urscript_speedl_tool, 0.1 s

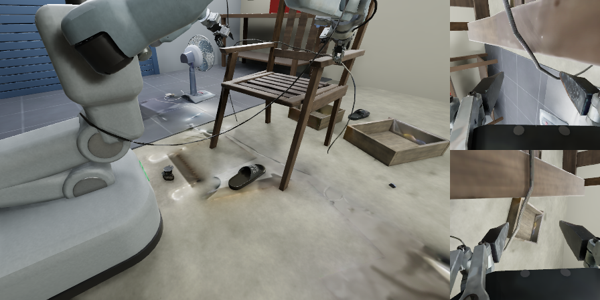R 488 134 921, 48 59 65, 43 -80 41, 68. L 31 138 1403, 57 61 55, -44 79 -42, 70. Camera 783, 0 54 84, 100 0 0

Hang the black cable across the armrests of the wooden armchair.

speedl(in_tool([0.022, 0.022, -0.166, 0.01, 0.02, -0.01]), a=5) # right
rq_move(0) # right
speedl(in_tool([-0.011, -0.017, -0.162, 0.00, 0.01, -0.04]), a=5) # left
rq_move(0) # left
